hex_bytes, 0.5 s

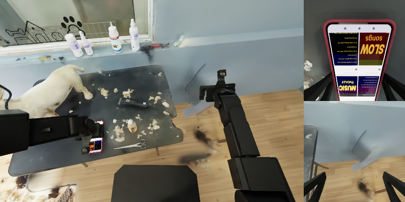R 289 530 379, 7 56 82, 99 -12 0, 99. L -294 694 190, 0 100 -1, -99 0 -13, 82. Base. Camera 709, 0 87 50, 100 0 0

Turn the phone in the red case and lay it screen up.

80080080080080080000A8048047ED8007F7800002800800800
